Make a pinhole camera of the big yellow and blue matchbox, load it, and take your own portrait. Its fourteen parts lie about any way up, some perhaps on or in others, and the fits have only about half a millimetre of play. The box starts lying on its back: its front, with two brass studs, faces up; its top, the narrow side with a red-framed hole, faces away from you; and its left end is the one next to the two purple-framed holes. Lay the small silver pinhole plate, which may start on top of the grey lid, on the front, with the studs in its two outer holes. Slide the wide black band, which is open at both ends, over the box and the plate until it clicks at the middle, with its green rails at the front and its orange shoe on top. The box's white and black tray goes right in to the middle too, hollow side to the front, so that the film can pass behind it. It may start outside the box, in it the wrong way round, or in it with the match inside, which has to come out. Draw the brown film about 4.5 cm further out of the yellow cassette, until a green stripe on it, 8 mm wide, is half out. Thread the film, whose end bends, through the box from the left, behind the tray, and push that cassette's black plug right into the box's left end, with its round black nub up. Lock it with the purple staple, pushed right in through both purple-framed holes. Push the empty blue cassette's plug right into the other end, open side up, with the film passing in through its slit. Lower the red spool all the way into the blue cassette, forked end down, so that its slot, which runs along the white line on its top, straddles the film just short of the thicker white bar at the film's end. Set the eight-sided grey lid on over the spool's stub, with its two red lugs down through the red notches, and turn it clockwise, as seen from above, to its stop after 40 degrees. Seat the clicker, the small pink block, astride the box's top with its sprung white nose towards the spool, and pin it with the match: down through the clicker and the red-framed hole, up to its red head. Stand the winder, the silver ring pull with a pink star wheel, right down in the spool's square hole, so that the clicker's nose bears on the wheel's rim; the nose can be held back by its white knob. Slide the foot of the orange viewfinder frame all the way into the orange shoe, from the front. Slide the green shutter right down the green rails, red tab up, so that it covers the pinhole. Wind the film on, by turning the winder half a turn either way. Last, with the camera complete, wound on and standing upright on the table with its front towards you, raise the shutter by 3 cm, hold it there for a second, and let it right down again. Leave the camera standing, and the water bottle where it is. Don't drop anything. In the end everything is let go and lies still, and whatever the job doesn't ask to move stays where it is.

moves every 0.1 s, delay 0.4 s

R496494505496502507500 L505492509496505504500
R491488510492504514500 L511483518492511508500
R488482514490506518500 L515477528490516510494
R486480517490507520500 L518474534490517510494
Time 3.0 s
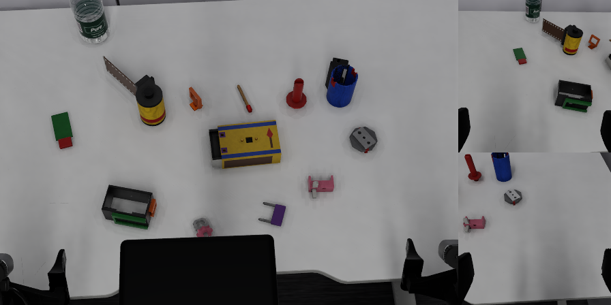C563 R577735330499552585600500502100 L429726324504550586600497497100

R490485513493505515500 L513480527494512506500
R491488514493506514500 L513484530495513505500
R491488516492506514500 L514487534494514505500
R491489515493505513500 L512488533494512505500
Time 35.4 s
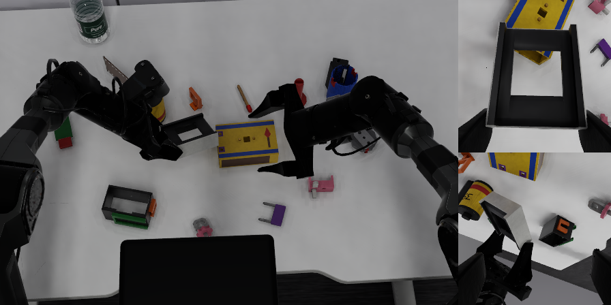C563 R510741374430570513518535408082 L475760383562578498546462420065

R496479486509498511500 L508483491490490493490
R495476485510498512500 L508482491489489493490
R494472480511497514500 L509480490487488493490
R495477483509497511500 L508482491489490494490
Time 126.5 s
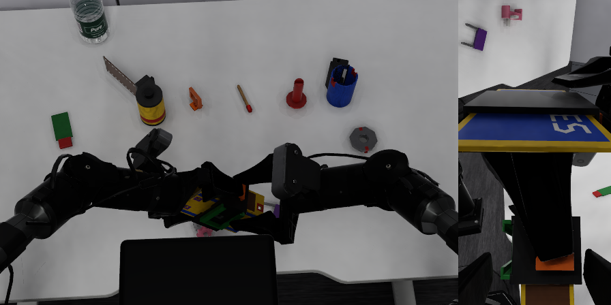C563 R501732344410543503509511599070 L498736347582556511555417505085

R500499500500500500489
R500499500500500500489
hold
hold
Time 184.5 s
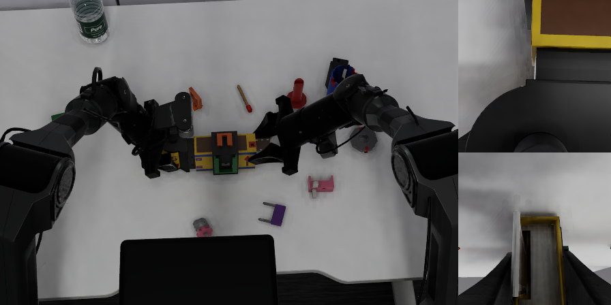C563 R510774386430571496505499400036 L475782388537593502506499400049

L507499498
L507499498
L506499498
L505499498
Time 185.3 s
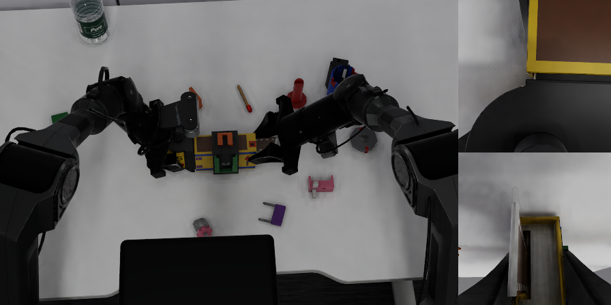C563 R510774386430571496505499400036 L477782388537593501506499400049

L499500499
L497500499
L497500499500500499514
L497500499500499499509
L497500499500500500505
L494500500
L493500501
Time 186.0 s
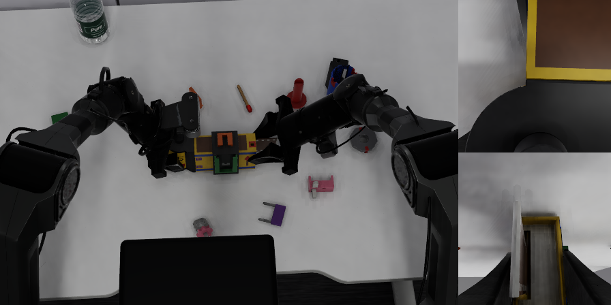C563 R510774386430571496505499400036 L477782388538593501506499400050

L492500501
L489490501
L487480501
L486471501
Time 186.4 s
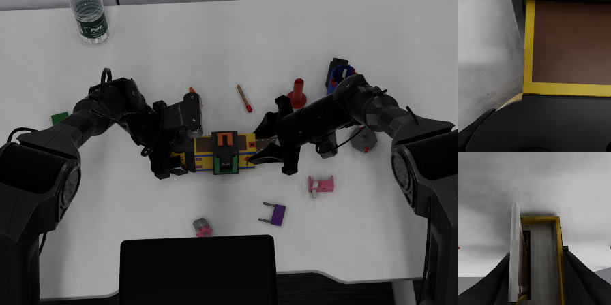C563 R510774386430571496505499400036 L479782387539592501507498400058

L486468500
L490476500
L493485501
L496493501
L497495502
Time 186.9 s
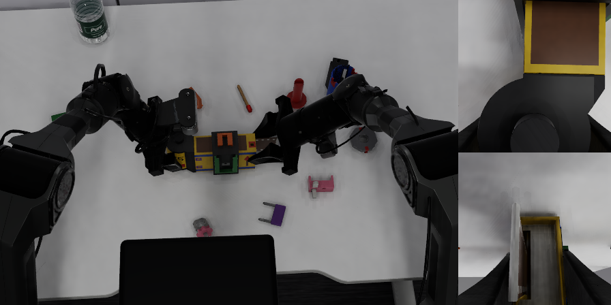C563 R510774386430571496505499400036 L476776387538592502505500400058

L497495502
L497495502
L497496501
L498497501
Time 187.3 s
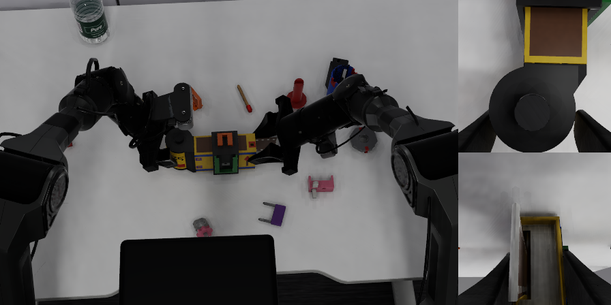C563 R510774386430571496505499400036 L475773387538592502505499400058

hold
hold
hold
hold
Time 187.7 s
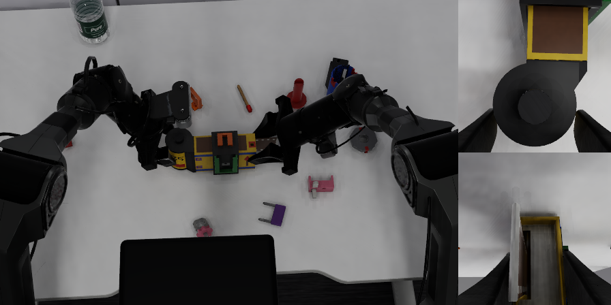C563 R510774386430571496505499400036 L474772387538592502506499400058

R500500500500500500514
R500500500500500500510
R500500500500500500506
hold
hold
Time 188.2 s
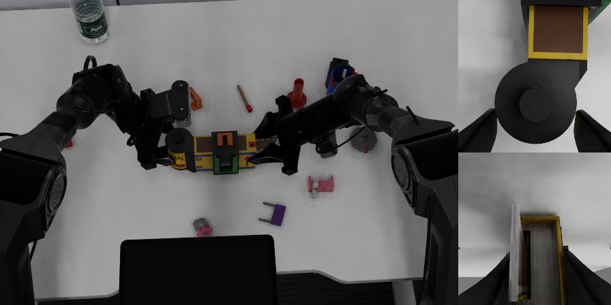C563 R510774386430571496505499400037 L474772387538592502506499400058

hold
R506492501
R513484501
R517477500
R521474501
R516482501
R510489502
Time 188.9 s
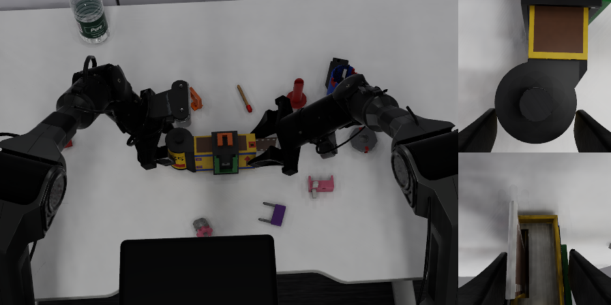C563 R510773386430571495506499400046 L474772387538592502506499400058

R505494503
R503496503
R503496503
R503496503
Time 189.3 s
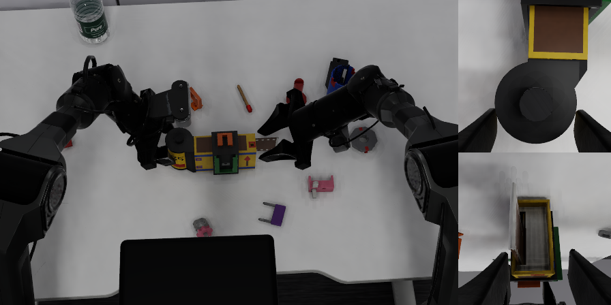C563 R514767385430571495506499400046 L474772387538592502506499400058

R503497503
R502498502
hold
hold
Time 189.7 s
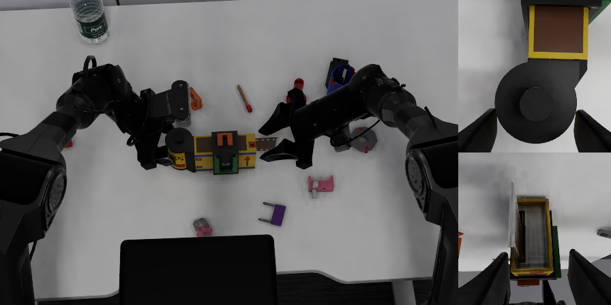C563 R515766386430571495506499400046 L474772387538592502506499400058

hold
R498494500505495499500 L490495493500491499500
R496488500511491498500 L479489486501483499500
R494489497515485496500 L471485482501477498500
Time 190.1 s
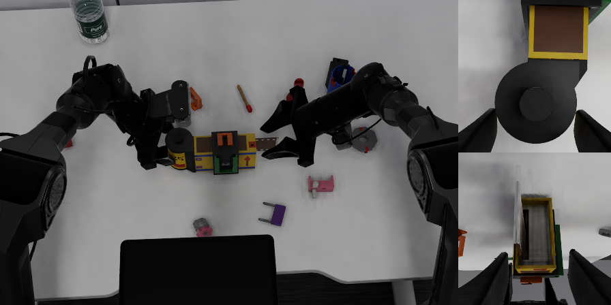C563 R515766386430571496506499400046 L474772387538592502506499400058

R493494492516481495500 L470484483502474498500
R492499488515479494500 L470484482502474498500
R493501487515479494500 L470484482501474498500
R493501487515478494500 L470484481501473497505
R494501488515478494500 L469485481501473497505
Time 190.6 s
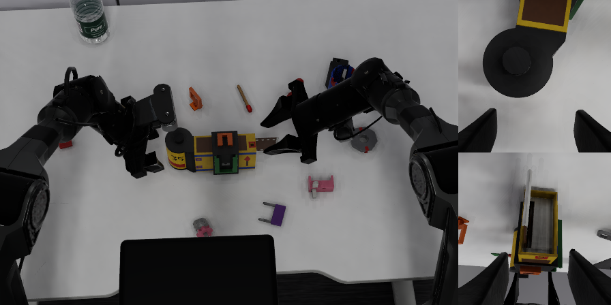C563 R515762386432573497517511402045 L466766381538592509525500403058

R494501488514478494500 L469485481501474498505
R494500488514478494500 L468485481501474498500
R495500489514478495500 L467485481501474499500
R495500489514477495500 L467486481501474499500
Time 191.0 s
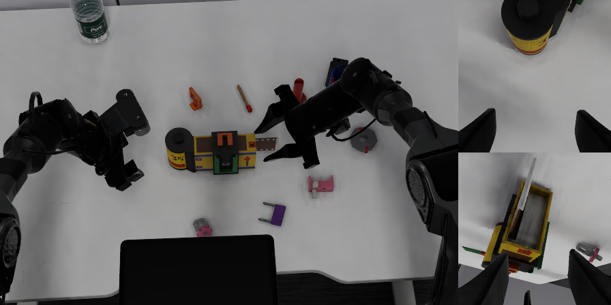C563 R514762383437577494536523410046 L457761375536591520548500412061

R496501489514477495500 L467485481501474499500
R496501489514477495500 L467486480501475499500
R496501489514477495500 L467486479500475499505
R497502489513477494500 L468487477499475498505
